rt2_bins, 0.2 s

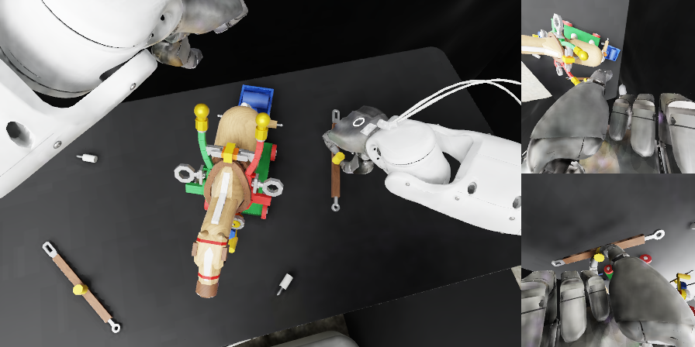R 490 -180 80, 1 -7 -100, -99 -17 1, 17, tips -38 -88 192, -36 -111 192, -18 -80 94, 2 -81 88, 23 -81 82. L 572 40 386, 41 12 -90, 63 -75 19, 32, tips -41 80 195, -40 119 196, -17 77 97, 3 78 91, 24 78 85. Camera 265 36 727, 33 -7 -94, -21 -98 0

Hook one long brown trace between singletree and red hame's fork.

0 132 137 137 162 139 105 255 128 128 128 128 128 128 128 128 128 128 128 128 128 128 128 128 128 128 128 128 128 167 128 128 128 128 128 128 128 128 128 128 128 128 128 128 128
